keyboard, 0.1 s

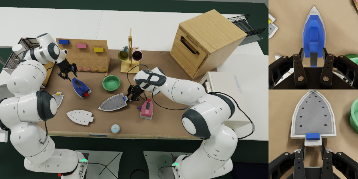R -41 1017 477, -64 73 -22, -34 -1 94, 36. L -447 924 598, 24 94 -24, 71 1 70, 50. Camera 1046, 1 88 48, 100 -1 0

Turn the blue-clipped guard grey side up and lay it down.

R> r1 x36
